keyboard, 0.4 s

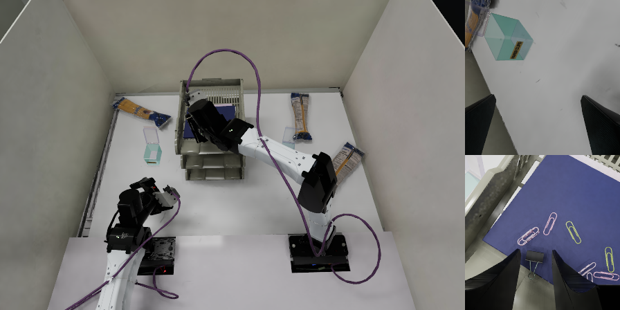R -121 713 518, -46 54 70, 84 0 55, 30. L -307 879 371, 20 46 86, 43 75 -50, 85. Camera 968, -1 86 50, 100 1 0

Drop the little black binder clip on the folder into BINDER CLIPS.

R> a1
